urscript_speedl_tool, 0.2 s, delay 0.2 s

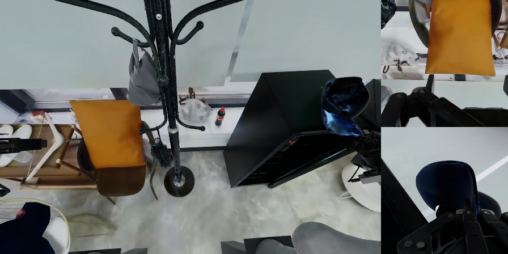R 654 500 317, -67 -51 54, 62 -78 5, 5. L -427 405 192, -2 87 49, -100 1 -6, 88. Camera 1617, 2 84 53, 100 -3 0

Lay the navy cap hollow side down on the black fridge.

speedl(in_tool([-0.001, -0.002, -0.001, -0.01, 0.01, 0.01]), a=5) # right
rq_move(255) # right
speedl(in_tool([0.000, 0.000, 0.000, 0.00, 0.00, 0.00]), a=5) # left
rq_move(0) # left
